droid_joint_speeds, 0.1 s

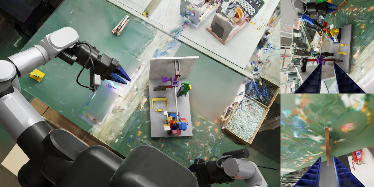R joints -34 -64 58 -98 -96 69 -17, 166 -197 33, -37 36 -85, -70 -72 0, 31. L joints -32 88 -45 -86 -21 -66 83, 348 235 256, 5 -88 -47, -44 40 -80, 29. Camera 118 25 1130, 24 15 -96, 53 -85 0

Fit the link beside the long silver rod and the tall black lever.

[0.02, 0.05, 0.03, 0.03, 0.05, -0.04, 0.00, 0.69, 0.00, 0.00, 0.00, 0.00, 0.00, 0.00, 0.00, 0.71]
